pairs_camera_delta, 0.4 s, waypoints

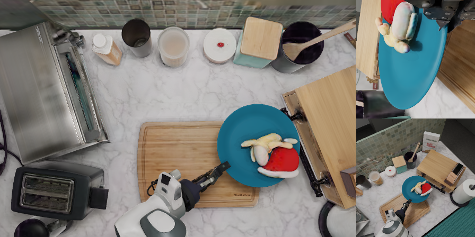R 145 143 913, 72 -39 57, -46 36 82, 4. Camera 1070, -1 -5 -100

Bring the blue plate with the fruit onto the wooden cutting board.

position x=-53 y=+38 z=+54 rotation rx=+1.3 ry=-0.6 rz=-3.0 grip=-4
